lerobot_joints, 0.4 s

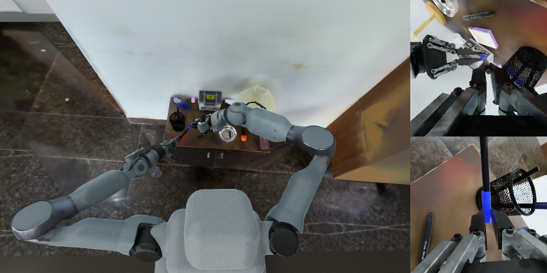R joints -138 -61 90 87 32 15 -28, 543 94 82, 15 73 -66, 58 48 66, 10. L joints 91 13 -37 -131 46 3 7, 465 148 114, 68 -57 -47, 16 73 -66, 8. Camera 18 37 1114, 41 -1 -91, -1 -100 1
{"right_j1.pos": -137.7, "right_j2.pos": -60.5, "right_j3.pos": 90.2, "right_j4.pos": 87.1, "right_j5.pos": 31.8, "right_j6.pos": 14.5, "right_j7.pos": -27.7, "right_grip.pos": 10, "left_j1.pos": 91.2, "left_j2.pos": 12.9, "left_j3.pos": -37.1, "left_j4.pos": -130.5, "left_j5.pos": 45.5, "left_j6.pos": 2.6, "left_j7.pos": 6.9, "left_grip.pos": 7}

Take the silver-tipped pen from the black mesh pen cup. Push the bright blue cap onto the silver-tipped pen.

{"right_j1.pos": -137.9, "right_j2.pos": -60.9, "right_j3.pos": 90.2, "right_j4.pos": 86.4, "right_j5.pos": 31.9, "right_j6.pos": 15.2, "right_j7.pos": -27.8, "right_grip.pos": 0, "left_j1.pos": 91.4, "left_j2.pos": 13.1, "left_j3.pos": -37.3, "left_j4.pos": -130.3, "left_j5.pos": 45.0, "left_j6.pos": 2.4, "left_j7.pos": 6.9, "left_grip.pos": 25}
